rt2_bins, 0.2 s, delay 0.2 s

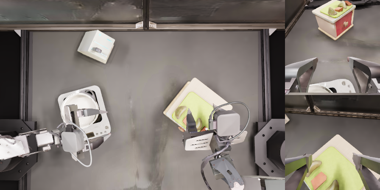R 134 -155 188, 75 14 -65, 14 -99 -5, 66. L 93 117 144, 17 -85 -50, -98 -13 -12, 60. Camera 148 0 814, 4 1 -100, 0 -100 -1

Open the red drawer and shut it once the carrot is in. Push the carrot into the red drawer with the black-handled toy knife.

0 114 137 131 127 126 112 0 138 131 130 123 119 139 42
